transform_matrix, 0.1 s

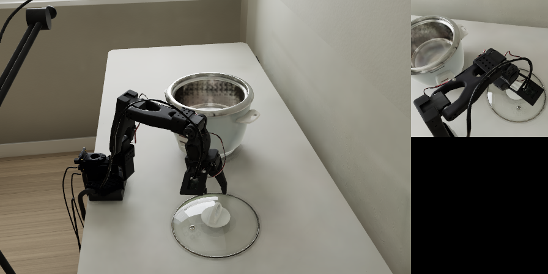R 233 -110 84, 16 -11 -98, -95 25 -18, 35. Camera 206 -766 661, 2 83 -56, 100 -2 0
matrix: -0.267 -0.950 0.160 0.233 -0.961 0.251 -0.114 -0.110 0.068 -0.184 -0.980 0.084; gripper: 0.035

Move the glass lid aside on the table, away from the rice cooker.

matrix: -0.280 -0.950 0.140 0.237 -0.958 0.266 -0.108 -0.119 0.065 -0.165 -0.984 0.083
